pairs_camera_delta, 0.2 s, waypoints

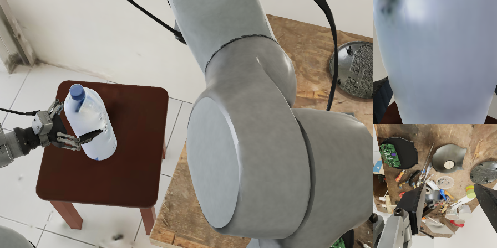R 103 -102 831, 41 41 81, 8 -90 42, 55. L -227 -23 1243, 87 -34 36, 47 79 -38, 92. Camera 1112, 0 -42 -91

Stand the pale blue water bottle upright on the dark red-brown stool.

R: position x=+0 y=+0 z=+0 rotation rx=+0.1 ry=+0.0 rz=+0.0 grip=+1 | L: position x=+5 y=-3 z=+8 rotation rx=+1.9 ry=+1.5 rz=-0.7 grip=-41
